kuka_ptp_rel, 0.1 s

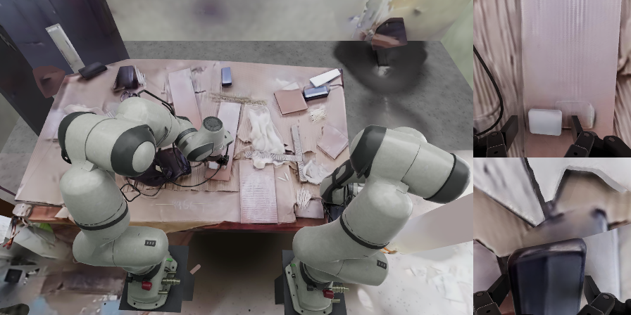R joints -16 13 -14 -163 -18 167 -3, 258 -468 -21, -17 -5 -98, -17 -98 8, 88. L joints 1 16 -24 -141 30 155 -46, 441 106 43, 9 6 -99, -9 -99 -7, 67. Camera -145 -18 1109, 51 1 -86, 4 -100 1

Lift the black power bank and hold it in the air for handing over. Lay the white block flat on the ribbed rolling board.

R: PTP_REL {A1 0.07, A2 -0.14, A3 -0.07, A4 -0.05, A5 -0.18, A6 -0.02, A7 0.16}
R: GRIP(48.3)
L: PTP_REL {A1 -0.01, A2 -0.01, A3 -0.06, A4 0.08, A5 -0.11, A6 -0.11, A7 0.14}
L: GRIP(27.3)
